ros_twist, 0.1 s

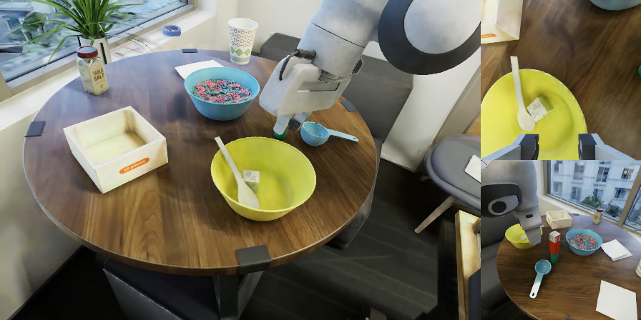R 527 112 116, 16 29 -94, -20 -93 -32, 31. Camera 404 527 410, 33 -66 -67, -85 -51 9

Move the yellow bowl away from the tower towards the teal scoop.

twist: {linear: {x: -0.061, y: -0.095, z: -0.017}, angular: {x: 0.42, y: 0.30, z: 0.26}}
gripper: {position: 0.031}
